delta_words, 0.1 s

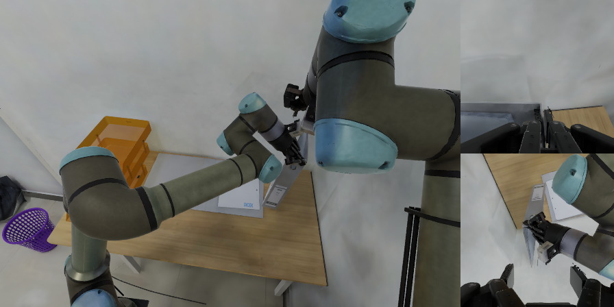R 201 308 417, 20 82 53, -92 -3 39, 69. L 282 602 535, 69 72 -11, -23 7 -97, 6. Camera 986, 3 73 69, 100 -4 0

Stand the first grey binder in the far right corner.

R right 0 tipaway 0 close 1 L right 97 down 31 near 3 ccw 8 tipright 3 close 6
